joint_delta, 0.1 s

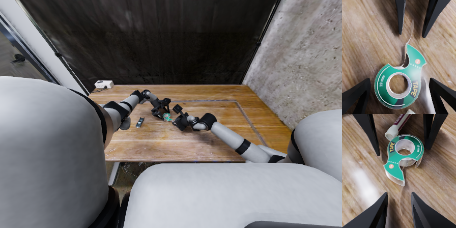R joints -7 32 -39 -119 17 45 -10, 494 34 22, 48 61 -63, 79 -61 0, 30. L joints -41 14 -25 -41 -15 -31 -92, 550 95 24, -32 -56 -77, -88 48 1, 74. Torso joints 680. Base. Camera 64 60 545, 69 0 -72, 0 -100 0

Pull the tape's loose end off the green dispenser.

R500492496512493494499499 L497493498517499491511501 B500500500
